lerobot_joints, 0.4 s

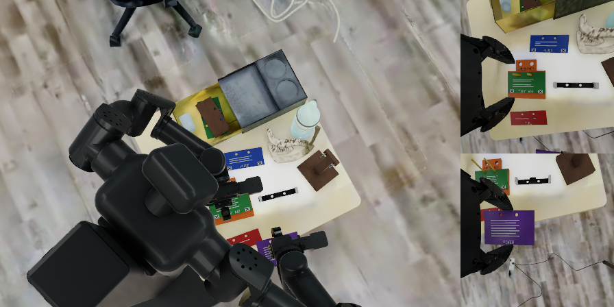R joints -55 -79 117 -131 -132 -15 -51, 164 -289 89, 0 0 -100, -53 -85 0, 92. L joints -31 19 -83 -100 114 42 84, 154 -39 74, 1 -1 -100, -54 -84 1, 91. Camera 9 -213 1981, 14 14 -98, 69 -72 0
{"right_j1.pos": -55.2, "right_j2.pos": -78.6, "right_j3.pos": 117.0, "right_j4.pos": -130.6, "right_j5.pos": -131.8, "right_j6.pos": -14.7, "right_j7.pos": -50.9, "right_grip.pos": 87, "left_j1.pos": -31.3, "left_j2.pos": 18.7, "left_j3.pos": -83.3, "left_j4.pos": -100.3, "left_j5.pos": 113.9, "left_j6.pos": 42.0, "left_j7.pos": 83.9, "left_grip.pos": 87}

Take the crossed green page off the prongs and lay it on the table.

{"right_j1.pos": -55.7, "right_j2.pos": -80.2, "right_j3.pos": 116.9, "right_j4.pos": -129.8, "right_j5.pos": -132.0, "right_j6.pos": -12.8, "right_j7.pos": -49.7, "right_grip.pos": 76, "left_j1.pos": -33.3, "left_j2.pos": 17.0, "left_j3.pos": -86.0, "left_j4.pos": -98.8, "left_j5.pos": 115.5, "left_j6.pos": 39.9, "left_j7.pos": 83.6, "left_grip.pos": 87}
